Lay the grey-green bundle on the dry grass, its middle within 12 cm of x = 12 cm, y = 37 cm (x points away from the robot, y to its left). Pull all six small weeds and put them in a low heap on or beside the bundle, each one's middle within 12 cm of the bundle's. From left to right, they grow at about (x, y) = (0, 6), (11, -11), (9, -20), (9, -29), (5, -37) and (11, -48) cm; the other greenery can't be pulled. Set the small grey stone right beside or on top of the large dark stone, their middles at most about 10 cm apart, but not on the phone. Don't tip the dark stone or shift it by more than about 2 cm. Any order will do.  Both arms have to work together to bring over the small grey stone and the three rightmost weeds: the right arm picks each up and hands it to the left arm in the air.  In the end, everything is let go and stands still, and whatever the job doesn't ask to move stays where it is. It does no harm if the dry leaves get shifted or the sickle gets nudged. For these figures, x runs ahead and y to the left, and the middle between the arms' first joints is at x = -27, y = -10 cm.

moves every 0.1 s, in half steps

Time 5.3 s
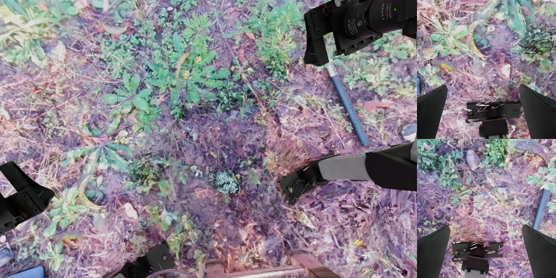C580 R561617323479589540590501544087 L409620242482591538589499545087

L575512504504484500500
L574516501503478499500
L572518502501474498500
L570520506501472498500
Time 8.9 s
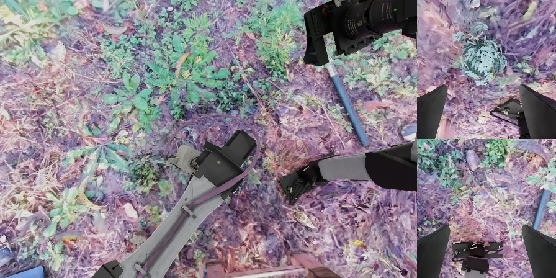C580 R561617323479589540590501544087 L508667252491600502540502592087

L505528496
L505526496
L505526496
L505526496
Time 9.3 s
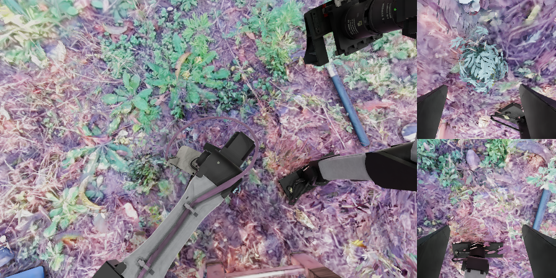C580 R561617323479589540590501544087 L508670252491600502540502592087

L505524496
L505518496
L506512497
L506510497
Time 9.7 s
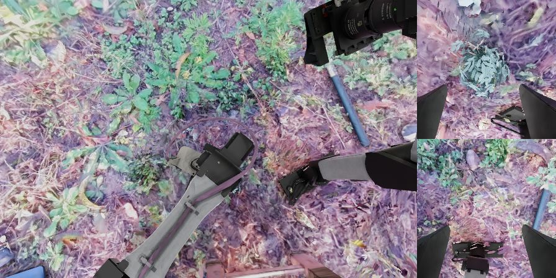C580 R561617323479589540590501544087 L508672252490600502540502592087

L506508497
L506508497
L506508497
L505508498
L504504497
hold
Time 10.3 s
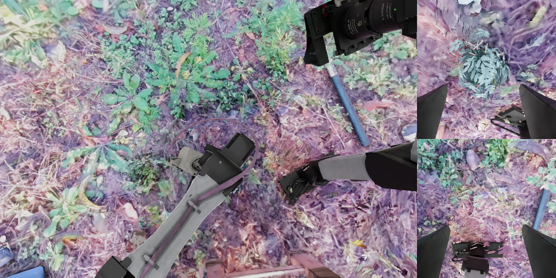C580 R561617323479589540590501544087 L508673252490600501539503592087

hold
hold
hold
L500510500
L500520500
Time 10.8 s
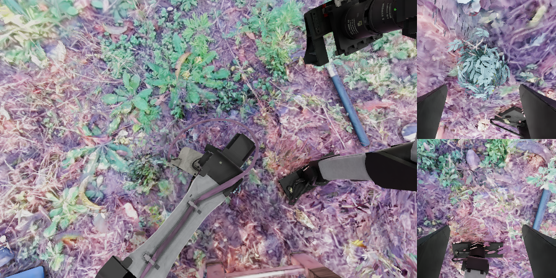C580 R561617323479589540590501544087 L509674252491600502539502592087

L500536496
L500542496
L499542493
L498526495
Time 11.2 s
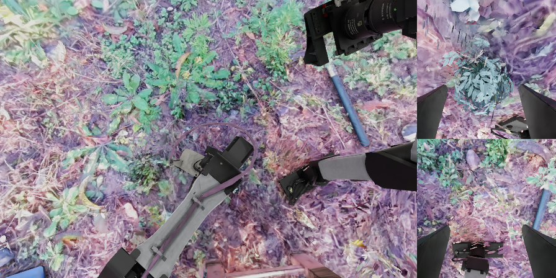C580 R561617323479589540590501544087 L509681251491600501539502592087

L499520497
L501518498
L501520498
L499520497
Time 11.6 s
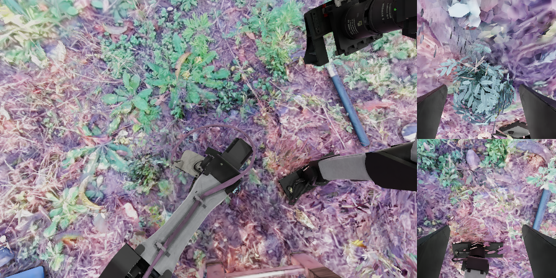C580 R561617323479589540590501544087 L509683251491600501539502592087

L499518497
L499518497
L499518497
L499512497
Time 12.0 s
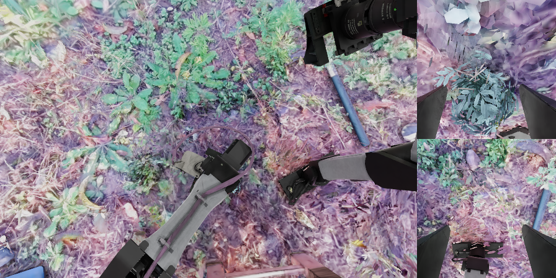C580 R561617323479589540590501544087 L509686251491600501539502592087

L498506499
hold
hold
hold
L502500501502500501460
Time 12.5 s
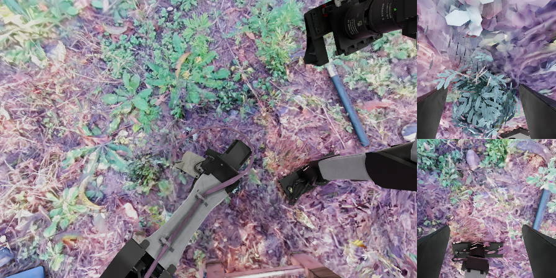C580 R561617323479589540590501544087 L509687250491600501539503592087

L502500501502500501460
L500500500500500500460
L499500502500500500460
L499500502500500500460
